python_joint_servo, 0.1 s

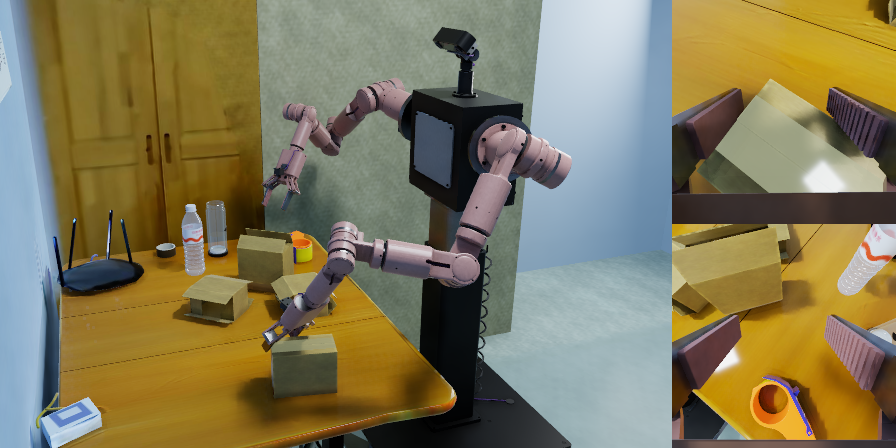R joints -98 44 128 -135 78 93 3, 405 -357 206, 49 36 -79, 58 -82 -1, 71. L joints -121 -75 100 -75 -54 73 46, 573 292 101, 26 -56 -79, -91 -41 -1, 72. Camera 936 1676 911, -32 -88 -34, -94 34 0
right.servo_j([-1.715, 0.760, 2.239, -2.356, 1.364, 1.623, 0.048])
right.gripper.move(0.071)
left.servo_j([-2.105, -1.309, 1.747, -1.308, -0.938, 1.272, 0.811])
left.gripper.move(0.072)

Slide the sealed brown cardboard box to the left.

right.servo_j([-1.336, 0.932, 1.844, -2.507, 0.951, 1.884, 0.454])
right.gripper.move(0.067)
left.servo_j([-2.050, -1.251, 1.704, -1.355, -1.011, 1.320, 0.892])
left.gripper.move(0.073)
